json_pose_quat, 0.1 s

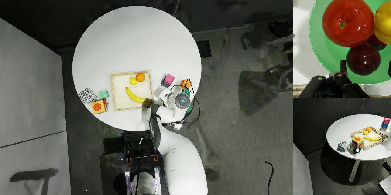R 492 -223 99, 0 1 -100, -100 6 0, 60. Camera 465 -69 1020, 10 -2 -100, -11 -99 1
{"arm": {"position": [0.492, -0.223, 0.099], "rotation": [0.005, -0.685, 0.729, 0.002], "gripper": 0.060}}

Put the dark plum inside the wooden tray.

{"arm": {"position": [0.492, -0.226, 0.091], "rotation": [0.002, -0.686, 0.728, 0.001]}}
